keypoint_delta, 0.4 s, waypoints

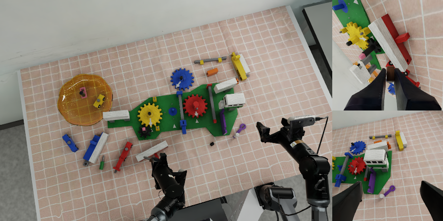R 375 922 197, -22 69 69, 97 13 18, 90. L -44 1061 73, -36 75 55, -14 54 -83, 12. Camera 1180, 0 97 26, 100 0 0

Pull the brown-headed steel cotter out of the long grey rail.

R500500500504501501495500499 L464541464468478505483504484
